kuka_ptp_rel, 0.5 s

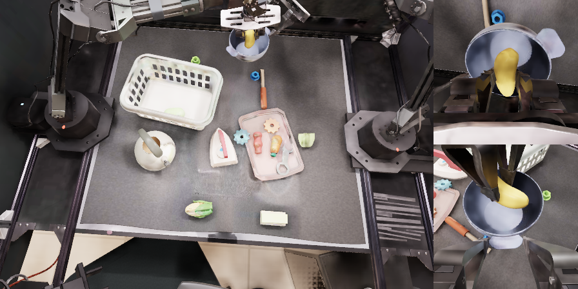R joints -56 23 -6 -136 -81 77, 288 -95 157, -43 54 -72, 78 62 0, 43. L joints 19 32 -32 16 76 -79, 239 -42 178, 31 -13 -94, -3 99 -14, 23. Camera -314 29 772, 34 1 -94, 6 -100 2

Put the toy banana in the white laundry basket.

R: PTP_REL {A1 0.00, A2 0.00, A3 0.00, A4 -0.18, A5 0.07, A6 0.00}
R: GRIP(0.0)
L: PTP_REL {A1 -0.70, A2 -11.65, A3 13.62, A4 -1.91, A5 1.93, A6 9.97}
L: GRIP(0.0)
